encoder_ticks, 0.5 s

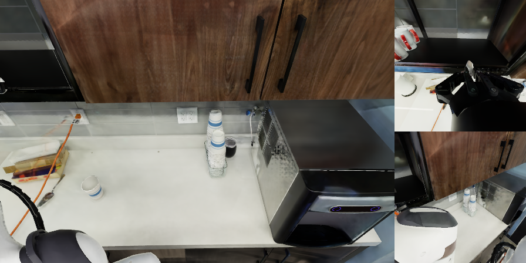R joints 19 -28 26 -114 -41 134 -120, 448 362 705, 90 4 -43, 5 -100 0, 16. Camera -125 -215 1043, 72 -2 -69, -3 -100 -1
2263,1734,2339,746,1578,3572,688,16

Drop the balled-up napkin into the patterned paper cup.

2273,1739,2340,709,1607,3554,700,0
